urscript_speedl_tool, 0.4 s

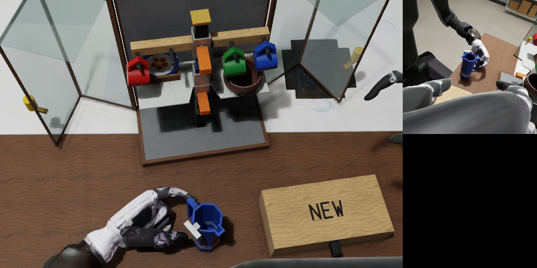R 239 557 313, -85 43 -32, -43 -19 88, 56, tips -25 82 166, -28 157 171, -36 102 114, -47 103 106, -63 105 95. L -25 785 252, 96 -17 -22, 22 0 98, 55, tips 15 98 155, 12 172 153, 27 113 100, 43 111 100, 65 111 101. Camera 858, 0 89 46, 100 0 0

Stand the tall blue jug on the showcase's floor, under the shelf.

speedl(in_tool([0.000, 0.000, 0.000, 0.00, 0.00, 0.00]), a=5) # right
rq_move(82) # right
set_thumb([0.000, 0.000, 0.000]) # right
set_index([0.000, 0.000, 0.000]) # right
set_middle([0.000, 0.000, 0.000]) # right
set_ring([0.000, 0.000, 0.000]) # right
set_little([0.000, 0.000, 0.000]) # right
speedl(in_tool([0.000, -0.001, 0.004, 0.00, 0.00, 0.00]), a=5) # left
rq_move(71) # left
set_thumb([0.000, 0.000, 0.000]) # left
set_index([0.000, 0.000, 0.000]) # left
set_middle([0.000, 0.000, 0.000]) # left
set_ring([0.000, 0.000, 0.000]) # left
set_little([0.000, 0.000, 0.000]) # left
